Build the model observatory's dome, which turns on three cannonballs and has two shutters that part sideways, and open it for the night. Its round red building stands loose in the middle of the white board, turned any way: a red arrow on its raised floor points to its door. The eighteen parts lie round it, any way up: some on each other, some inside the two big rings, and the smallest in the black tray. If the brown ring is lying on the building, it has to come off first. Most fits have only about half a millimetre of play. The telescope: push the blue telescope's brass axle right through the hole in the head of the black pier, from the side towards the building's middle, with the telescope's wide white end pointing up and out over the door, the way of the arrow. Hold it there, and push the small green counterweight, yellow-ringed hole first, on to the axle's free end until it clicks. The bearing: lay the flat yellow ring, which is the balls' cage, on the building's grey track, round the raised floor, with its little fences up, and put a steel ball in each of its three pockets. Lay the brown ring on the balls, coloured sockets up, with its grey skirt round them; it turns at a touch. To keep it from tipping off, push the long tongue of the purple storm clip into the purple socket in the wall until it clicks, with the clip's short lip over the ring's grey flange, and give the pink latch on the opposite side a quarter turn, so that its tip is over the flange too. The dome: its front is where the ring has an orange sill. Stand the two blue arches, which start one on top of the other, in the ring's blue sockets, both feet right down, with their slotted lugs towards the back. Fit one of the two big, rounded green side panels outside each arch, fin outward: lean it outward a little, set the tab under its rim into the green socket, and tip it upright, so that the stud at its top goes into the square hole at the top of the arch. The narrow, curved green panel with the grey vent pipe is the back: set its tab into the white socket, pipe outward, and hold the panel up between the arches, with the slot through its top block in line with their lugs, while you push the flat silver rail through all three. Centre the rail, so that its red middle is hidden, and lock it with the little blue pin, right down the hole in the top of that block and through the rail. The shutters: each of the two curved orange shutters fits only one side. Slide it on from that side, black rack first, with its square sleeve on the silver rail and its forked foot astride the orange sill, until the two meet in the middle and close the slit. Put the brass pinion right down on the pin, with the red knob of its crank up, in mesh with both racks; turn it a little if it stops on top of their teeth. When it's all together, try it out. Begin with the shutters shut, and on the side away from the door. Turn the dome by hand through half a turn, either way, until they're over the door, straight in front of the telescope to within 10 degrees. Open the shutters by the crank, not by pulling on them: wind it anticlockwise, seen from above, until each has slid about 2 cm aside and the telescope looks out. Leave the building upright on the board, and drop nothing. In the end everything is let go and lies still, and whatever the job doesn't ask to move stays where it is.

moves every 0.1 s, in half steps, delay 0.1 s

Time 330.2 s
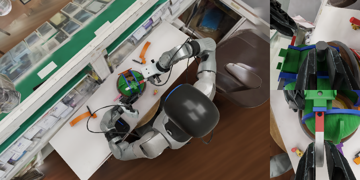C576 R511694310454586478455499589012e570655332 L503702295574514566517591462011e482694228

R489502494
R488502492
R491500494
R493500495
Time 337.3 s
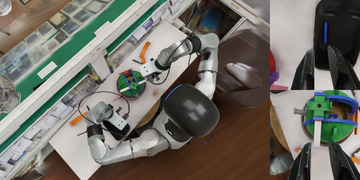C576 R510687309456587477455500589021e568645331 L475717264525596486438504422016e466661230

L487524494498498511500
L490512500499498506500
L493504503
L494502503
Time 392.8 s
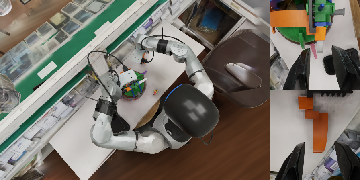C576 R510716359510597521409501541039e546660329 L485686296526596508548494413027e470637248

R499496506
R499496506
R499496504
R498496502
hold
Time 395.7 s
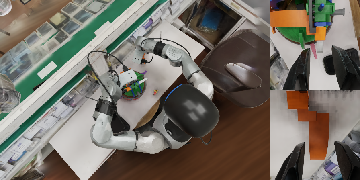C576 R511724363511596524409500542039e542665326 L485686296526596508548494413027e470637248

hold
R500500502500500500460
R500500500500500500460
R500500500500500500475
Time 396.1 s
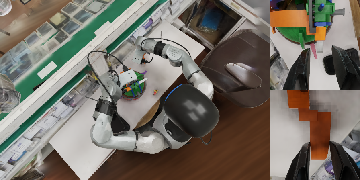C576 R511724363511596524409500542025e542665326 L485686296526596508548494413027e470637248

R498502498500500500475
R500500500500502500475
hold
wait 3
R500486498
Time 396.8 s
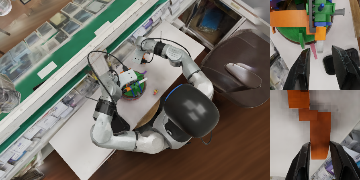C576 R511724363511596524409500542025e542664326 L485686296526596508548494413027e470637248

R500470498
R498458498
R496452501
R496468501
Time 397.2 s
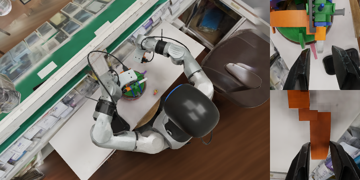C576 R511720363512596525409501542025e544662327 L485686296526596508548494413027e470637248

R496484501
R496492501
R496492501
R496492499
R496492501
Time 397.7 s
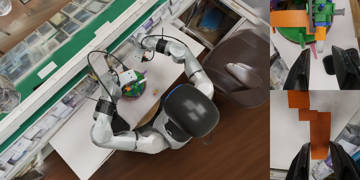C576 R511718363512596524409501542025e544661328 L485686296526596508548494413027e470637248

R496494503
R498496502
hold
hold
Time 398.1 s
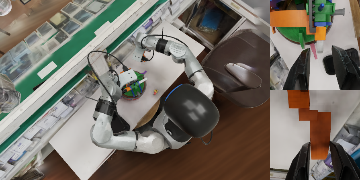C576 R511717363511596524409500542025e544660328 L485686296526596508548494413027e470637248

hold
R498478492495496507490 L502490502509506492510
R495454483490494512490 L505480505515514485510
R483426454478486525490 L514480511534522473506
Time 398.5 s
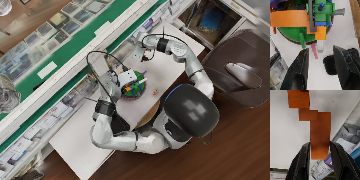C576 R511714363509597523409499542025e547659329 L484685296527596510547495412033e469638246

R470414430466478537490 L524488518547528467500
R465406413458472547490 L530488519560526462500
R460406406455470549490 L536482518566524463500
R458408400455468551490 L531474512571514466500
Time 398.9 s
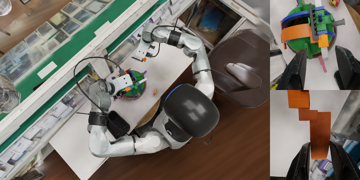C576 R509699354487599505407486535025e557652332 L486684298547583529537511408036e467645237

R461410402453468554490 L528468507573508468500
R463418401453468554490 L520460498574500472500
R463422403453468554490 L517454491574494474500
R465426403453468554490 L510442480575486479500
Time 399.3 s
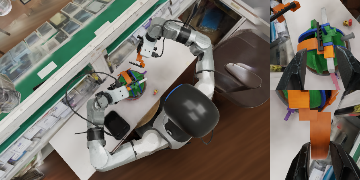C576 R503685338461588475409467526025e564651333 L487682298559555559543541419036e468651225

R465428403453468554490 L508436468574484484500
R467436401453466554490 L506432458567484487500
R466440399453466554490 L507434454561486488500
R468448396453466554490e484540499 L508436458551490490500
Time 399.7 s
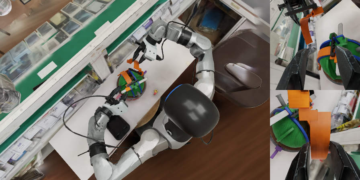C576 R497675322446563445417448521025e565655333 L486672293553521582555566448036e473650214

R468450396453468554490 L511442459543494492500
R471460402456470547490 L511454471531498492500
R474468409459472540490 L508466480523498492500
R477468425468478533490 L506482491513498491500
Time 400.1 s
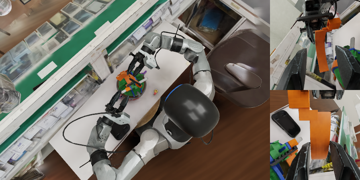C576 R491669304446530421430432522025e560663332 L488662287550498586557575468036e476648210

R480470441473484528490 L503494493505498493500
R484474458481492518490 L500500498498498492500
R488478470488496510490 L498502498498498492500
R495484485493500505490 L498502498497498493500
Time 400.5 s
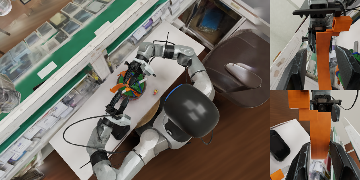C576 R487665293451512414438426526025e554668330 L488660286550494586558576471036e477648210

R498488488495498505490 L498502498498498492500
R501492494
R501494496
R502494498
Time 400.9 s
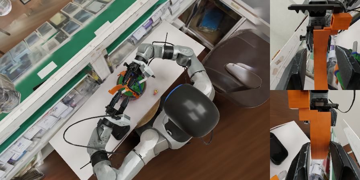C576 R487664292451510413438426526025e553668329 L488661286549494587560575471036e477648210

R502494500
R502494500
R500496500
hold
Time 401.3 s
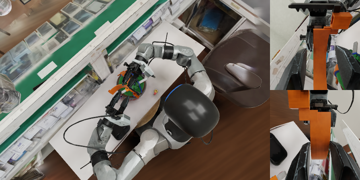C576 R487664292451509413439425527025e553668329 L488660286549494587560574471036e477648210

hold
hold
hold
hold
hold
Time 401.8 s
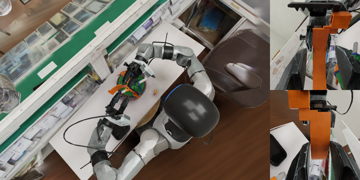C576 R487663292451508413439425527025e553669329 L488660286549493587561574471036e477648210

hold
L509500513502500502500
L514498522504498501500
L519500527
L517498523
L514498520
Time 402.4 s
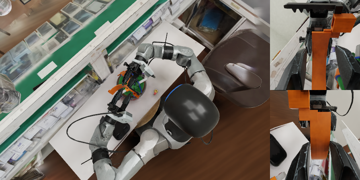C576 R487664292451508413439425527025e553669329 L490660289548491587562574473036e476649211

L509498515
L506498509
L506496509
L508496511
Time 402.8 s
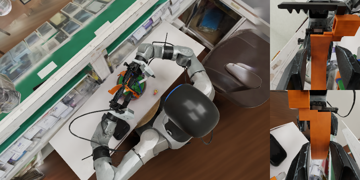C576 R487664292451508413439425527025e553669329 L491660291548492587562574473036e475649212

L509496513
L509496513
L506496509
L505496503
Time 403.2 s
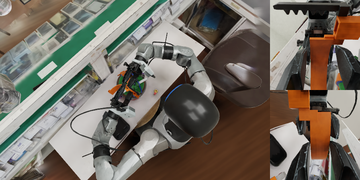C576 R487664292451508413439425527025e553669329 L492660293548492587562574473036e474650213

L502496502
L502496502
L502496502
L502496502
hold
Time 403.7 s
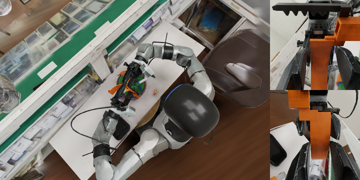C576 R487664292451508413439425527025e553669329 L492660294548492587561574473036e474650213

hold
hold
L500500500500500500464
L500500500500500500464
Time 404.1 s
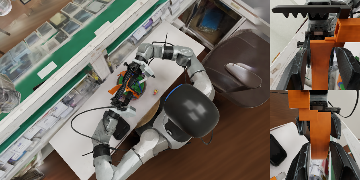C576 R487664292451508413439425527025e553669329 L492660294548492587561575473031e474650213

L500500500500500500476
L500500500500500500476
L500500500500500500476
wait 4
R500500500500500500514
R500500500500500500508
R500500500500500500506
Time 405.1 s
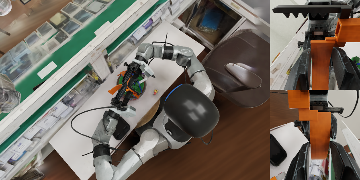C576 R487663292451508413439425527030e553669329 L492660294548492587561575473025e474650213

hold
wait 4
R506500509
R512498518
R514498522
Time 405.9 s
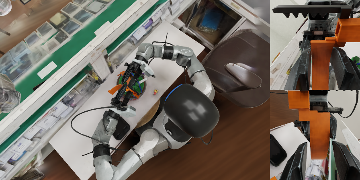C576 R487663292452508413439425527033e553669329 L492660294548492587561575473025e474650213

R509498517
R507500513
R507500515
R507500515
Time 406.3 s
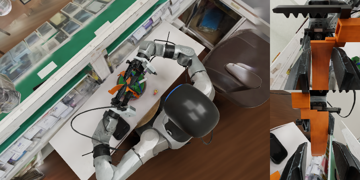C576 R489663295452508413439425527033e554668330 L492660294548492587561575473025e474650213

R507500515
R507502513
R507502515
R506500511
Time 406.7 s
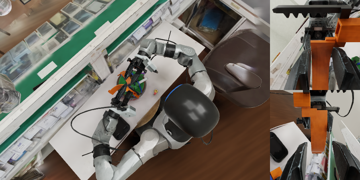C576 R490663297452508413439425527033e555668330 L492660294548492587561575473025e474650213

R503500507
R503502506
R501502504
hold
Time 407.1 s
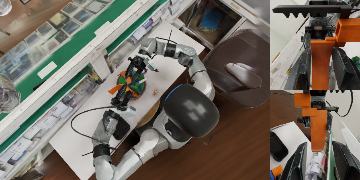C576 R490663298452508413439425527033e555668330 L492660294548492587561575473025e474650213

hold
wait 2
R516496511507502493500 L469500500509488494490
R531490523511504486500 L439500501516476489490
R548474485508506470500 L425510502518470486490
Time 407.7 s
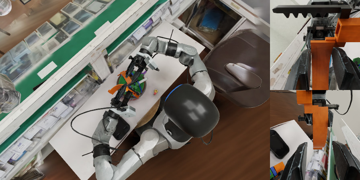C576 R492663300450511414438426526033e558666331 L490659294545488588563575478025e474650213

R555460438500506457500 L429518501516472489490
R547464416472508461500 L451514501513478491490
R530476415447512469500 L471506499509484494490
R515482438433518480500 L488502500504490497490
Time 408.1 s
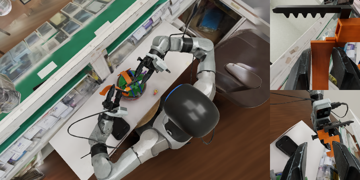C576 R500656293447517417427442535033e570658332 L480661294530477592570572495025e472653215

R508484456434520486500 L494504501
R501490471433520490500e522556488 L498506500
R496494480433520492500e515568485 L498504498
R492496489434520494500 L498504498
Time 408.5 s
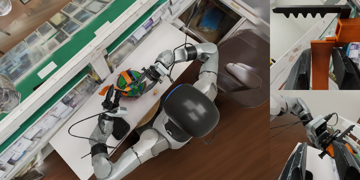C576 R501654286437487423429470563033e576664330 L479661295528475593570571498025e472653215

R491500494436518494500 L496506499
R489510498433516492500 L496504501
R488518500433514492500
R488526500433510492500
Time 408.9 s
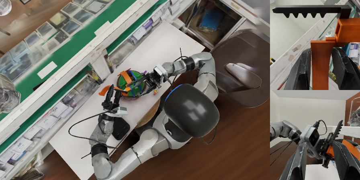C576 R499655286428462443437504577033e577677325 L479661294527476593570571498025e472653215

R488532502433508492500
R486538503439506491500e500572435
R488536500446504492500e500560435
R491532498456500492500
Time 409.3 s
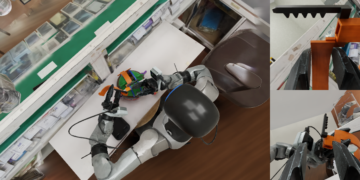C576 R496661288422447467443539572033e576690316 L479661295527476593570571498025e472653215

R495526495462498495500
R498522492471496495500
R498516490477496496500
R502508487487496498500
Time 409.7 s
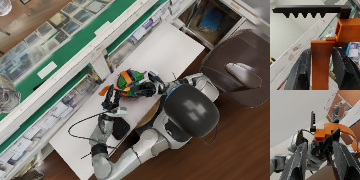C576 R494665289420444480445556563033e575695309 L479661295527476593570571498025e472653215

R504502487494496501500
R506500487
R506500487
R506498487
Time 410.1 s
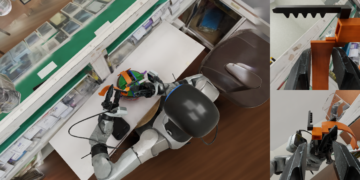C576 R494666289419444481446558561033e575696308 L479661295527476593570571498025e472653215

R506498487
R504496489
R504496491
R503498495
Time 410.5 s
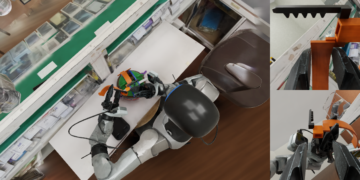C576 R494667288420444481445559560033e575696308 L479661295527476593570571498025e472653215

hold
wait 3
R487492498
R479486496498498502500
R475488495
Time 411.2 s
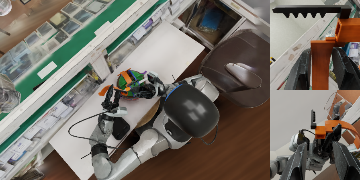C576 R494665287421442481443558559033e574697307 L479661295527476593570571498025e472653215

R473494499
R474494501
R476492501
R476492501
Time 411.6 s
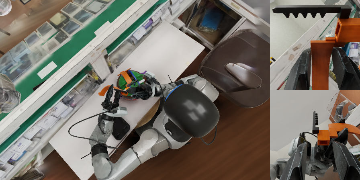C576 R490662286422441480442557559033e570697308 L479661295527476593570571498025e472653215

R482496501
R488500502
R493504505
R495502505
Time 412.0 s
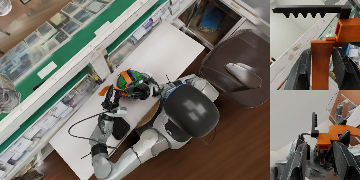C576 R488661285421442480443557559033e567697308 L479661295527476593570571498025e472653215

R494502503
R494502503
R496504503
hold
hold
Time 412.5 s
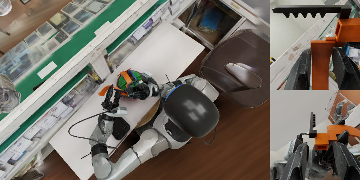C576 R487661286421442480443558559033e567697308 L478661295527476593570571498025e472653215

hold
R500500500500498500467
R500500500500498500467
R500498500500498500481
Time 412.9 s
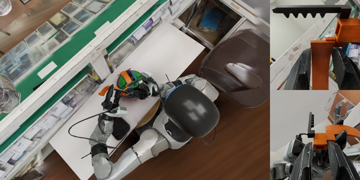C576 R487662286421443480444558559019e567697308 L479661294527476593570571498025e472653215

R502498498500500500482
R502498498500500502482
R502498500500500500482
hold
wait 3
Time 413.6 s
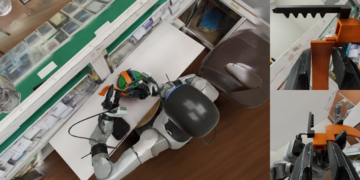C576 R487662286420443480444558558018e567697308 L479661295527476593571571498025e472653215

L500502500500500500514
L500502500500500500508
L500500500500500500506
hold
hold
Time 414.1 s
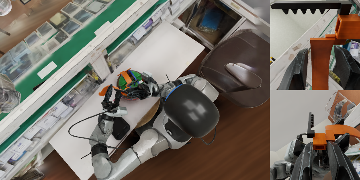C576 R487661286421443480443558558018e567697308 L478661295527476593570571498033e472653215

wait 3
L498504488
L496506478
L493508475
L495504483
L495504487
